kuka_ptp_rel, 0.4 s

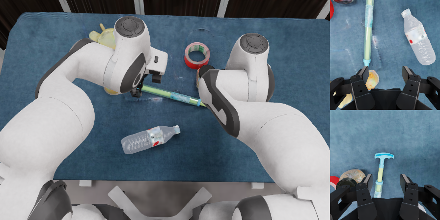R joints -1 -16 1 -151 -1 135 54, 415 -258 201, 1 -2 -100, -99 15 -1, 49. L joints -9 -7 -16 -135 -2 129 32, 440 43 235, 1 0 -100, -98 18 -1, 61. Camera 6 -35 1173, 34 0 -94, -1 -100 0

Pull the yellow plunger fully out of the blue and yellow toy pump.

R: PTP_REL {A1 -0.36, A2 9.41, A3 0.22, A4 -0.33, A5 0.63, A6 10.06, A7 3.26}
R: GRIP(42.4)
L: PTP_REL {A1 -3.79, A2 16.21, A3 -0.12, A4 8.42, A5 6.86, A6 7.17, A7 -4.34}
L: GRIP(56.1)
